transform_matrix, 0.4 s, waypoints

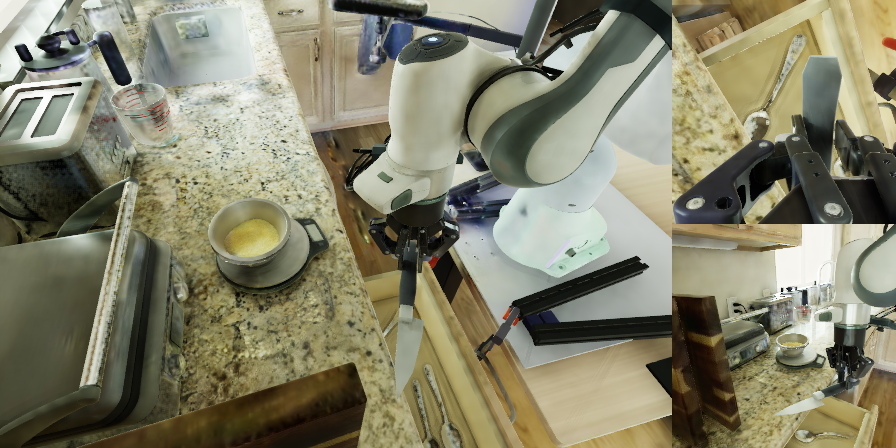R 300 49 55, -4 10 -99, -90 43 8, 27. Camera 509 365 556, -17 -64 -75, -97 25 0
matrix: -0.434 -0.900 -0.045 0.300 -0.898 0.429 0.097 0.049 -0.068 0.082 -0.994 0.055; gripper: 0.027

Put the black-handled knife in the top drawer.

matrix: -0.363 -0.932 -0.010 0.287 -0.932 0.363 0.010 0.121 -0.006 0.013 -1.000 -0.053; gripper: 0.000
